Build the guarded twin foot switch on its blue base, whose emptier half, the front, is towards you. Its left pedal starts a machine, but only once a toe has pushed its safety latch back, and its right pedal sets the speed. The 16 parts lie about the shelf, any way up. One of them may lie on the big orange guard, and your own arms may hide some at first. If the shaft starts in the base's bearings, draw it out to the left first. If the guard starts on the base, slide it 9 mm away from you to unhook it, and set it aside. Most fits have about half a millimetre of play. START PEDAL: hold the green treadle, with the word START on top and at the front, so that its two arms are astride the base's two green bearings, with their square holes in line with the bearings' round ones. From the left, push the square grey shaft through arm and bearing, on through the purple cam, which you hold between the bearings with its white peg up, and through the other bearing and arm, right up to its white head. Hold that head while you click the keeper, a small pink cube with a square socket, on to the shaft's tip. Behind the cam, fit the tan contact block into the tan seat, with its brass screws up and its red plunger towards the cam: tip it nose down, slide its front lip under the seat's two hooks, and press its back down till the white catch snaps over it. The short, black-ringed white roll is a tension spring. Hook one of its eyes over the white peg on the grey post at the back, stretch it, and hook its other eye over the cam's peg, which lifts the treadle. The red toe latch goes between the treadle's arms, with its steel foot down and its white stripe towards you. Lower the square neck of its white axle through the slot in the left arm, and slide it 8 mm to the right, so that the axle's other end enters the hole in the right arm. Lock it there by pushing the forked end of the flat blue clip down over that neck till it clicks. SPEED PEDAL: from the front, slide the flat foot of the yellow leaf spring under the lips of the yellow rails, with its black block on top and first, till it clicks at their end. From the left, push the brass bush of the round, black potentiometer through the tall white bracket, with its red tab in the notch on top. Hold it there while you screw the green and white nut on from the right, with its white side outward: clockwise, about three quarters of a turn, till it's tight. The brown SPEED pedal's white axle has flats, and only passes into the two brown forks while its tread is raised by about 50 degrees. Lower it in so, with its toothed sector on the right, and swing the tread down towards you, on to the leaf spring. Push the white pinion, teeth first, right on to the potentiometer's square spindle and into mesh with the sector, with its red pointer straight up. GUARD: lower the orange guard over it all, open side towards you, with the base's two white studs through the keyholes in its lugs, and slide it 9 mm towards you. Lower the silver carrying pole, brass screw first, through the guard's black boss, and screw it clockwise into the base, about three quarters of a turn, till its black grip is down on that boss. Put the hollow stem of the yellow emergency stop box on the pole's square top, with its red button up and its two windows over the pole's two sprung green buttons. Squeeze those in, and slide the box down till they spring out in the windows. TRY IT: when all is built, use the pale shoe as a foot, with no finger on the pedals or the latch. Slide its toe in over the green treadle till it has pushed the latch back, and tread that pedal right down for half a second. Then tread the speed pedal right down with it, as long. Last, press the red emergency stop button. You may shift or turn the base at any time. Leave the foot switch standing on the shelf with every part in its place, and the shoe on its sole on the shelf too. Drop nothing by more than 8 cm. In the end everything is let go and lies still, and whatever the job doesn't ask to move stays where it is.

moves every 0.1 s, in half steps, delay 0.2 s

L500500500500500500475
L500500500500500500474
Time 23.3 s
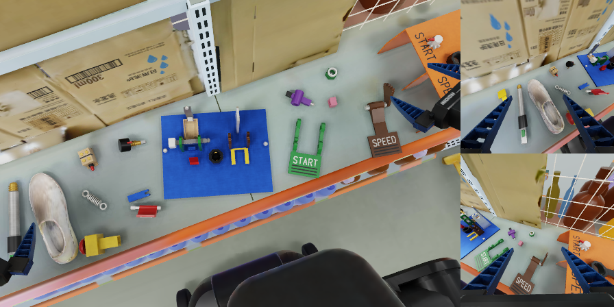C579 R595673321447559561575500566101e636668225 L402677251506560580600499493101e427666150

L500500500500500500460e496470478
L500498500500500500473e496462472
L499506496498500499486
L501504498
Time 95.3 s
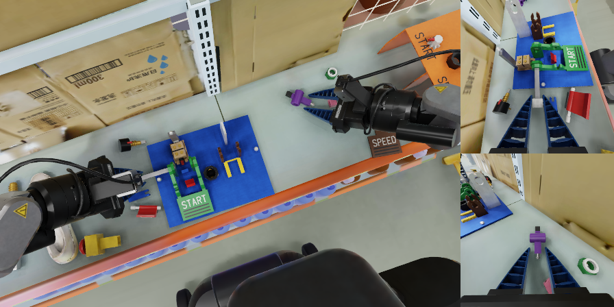C579 R552711323423557528535500594031e635627261 L458704276557575532530518406020e406626194

R499500502500500500483
R499500502500500500487
R499500502500500500487
R500500500500500500487
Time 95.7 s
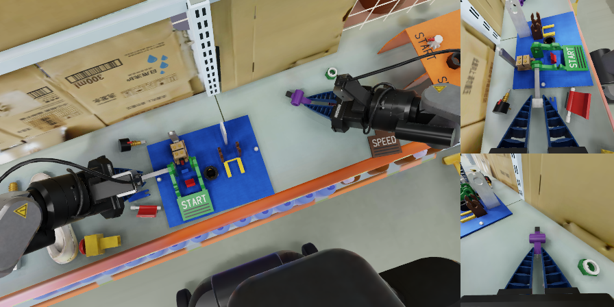C579 R552711323423557528535500594013e635627261 L458704276557575532530518406020e406626194

R500488500
R500476500
R499476502
R497488501
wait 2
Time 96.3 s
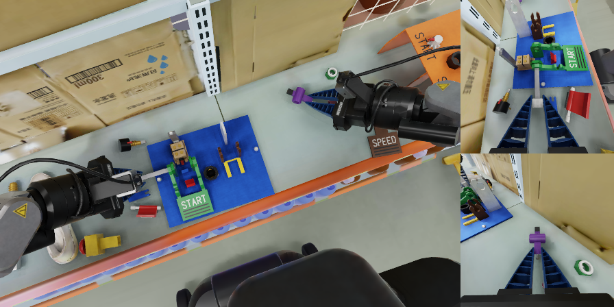C579 R552708323423557529535500594013e635625261 L458704276557575532530517406020e406626194

hold
R501490498e501492496
R506466494500504500490e504470487
R514436490499508502490e509440471
R519412481499512502490e510418455
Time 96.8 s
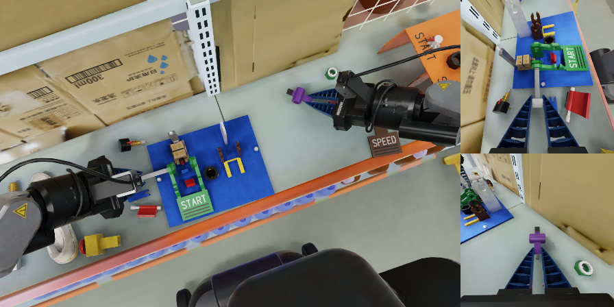C579 R552707323423557529535500594013e635623260 L458704276557575532530517406020e406626194

R522398471497516501490e508406435
R521392460497520503490e503402417
R522400450497524503490e496406405
R520414443494526505490e491416396
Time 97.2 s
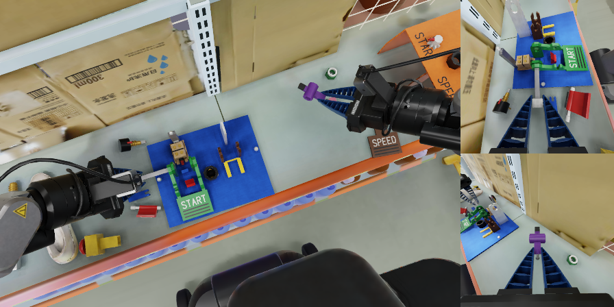C579 R556686317426556537547504588013e636606247 L458704276557575532530517406020e406626194

R514426442494524505490e484432397
R510442447494522505490e481450406
R505458458496518505490e484468424
R501476475497512503490e490482453
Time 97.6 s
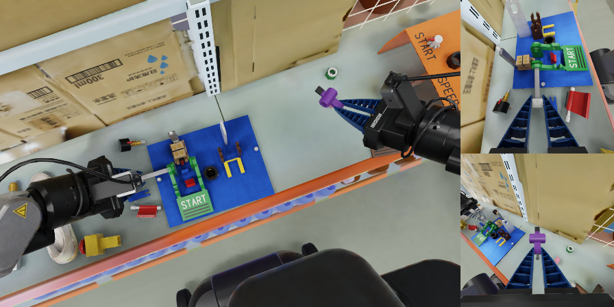C579 R559671306431556547561510578013e634592230 L458704276557575532530517406020e406626194

R501492490e495494482
hold
hold
hold
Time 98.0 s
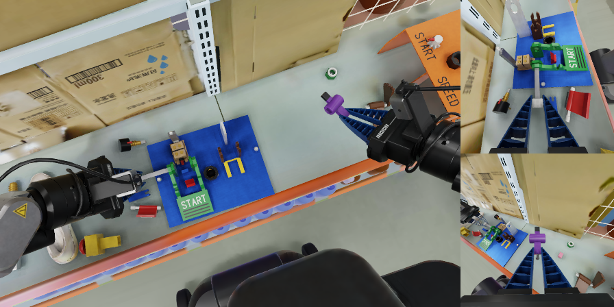C579 R559668302433556549565512575013e633588222 L458704276557575532530517406020e406626194

hold
R502498507499504502490e503504499
R509494526498514506490e508510502
R519488548494526513490e512518508
R528486565490536518490e517526512
